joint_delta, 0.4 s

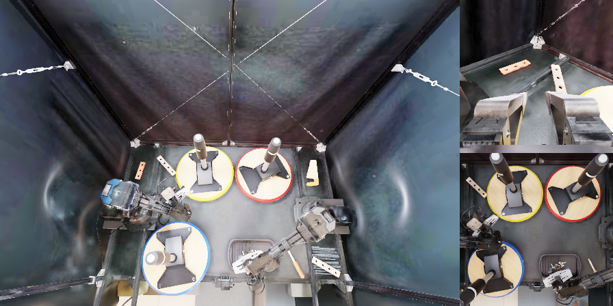R joints 36 24 5 -12 63 -72, -212 -92 39, 17 7 -98, 38 -92 0, 11. L joints -10 5 44 36 100 -160, 105 320 133, 71 60 -37, 67 -74 9, 19. Camera -217 9 1240, 43 -1 -90, 2 -100 2

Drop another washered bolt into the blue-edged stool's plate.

R418476445663467436489 L500500500500500500499
